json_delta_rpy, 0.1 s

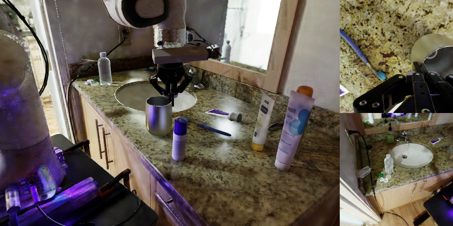R 372 -139 105, 2 -2 -100, -81 58 -3, 5. Camera -98 -572 379, 66 61 -44, 69 -73 1

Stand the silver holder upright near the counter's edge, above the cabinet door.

{"arm": {"grip": 0.34}}
